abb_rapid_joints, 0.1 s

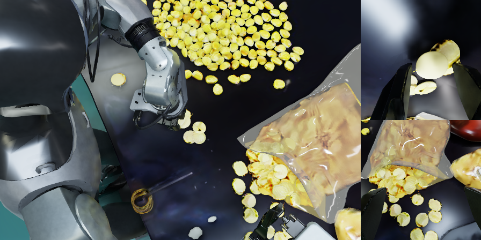R joints -31 -46 -30 -22 -10 77 79, 312 -269 182, 74 32 -59, 40 -92 0, 82. L joints -80 42 -82 -12 47 -43 -67, 221 34 19, 20 -7 -98, 60 80 7, 42. Camera 134 -186 704, 12 30 -95, 92 -38 0
T_ROB_R: MoveAbsJ [-30.9,-46.0,-30.1,-21.9,-9.9,76.6,78.7], vmax, fine, tool0;
T_ROB_R: g_MoveTo 81.8;
T_ROB_L: MoveAbsJ [-80.4,41.7,-82.0,-11.9,46.9,-43.4,-66.6], vmax, fine, tool0;
T_ROB_L: g_MoveTo 42.1;

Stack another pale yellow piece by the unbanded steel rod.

T_ROB_L: MoveAbsJ [-80.2,41.7,-82.3,-12.1,46.9,-43.6,-66.5], vmax, fine, tool0;
T_ROB_L: g_MoveTo 40.9;
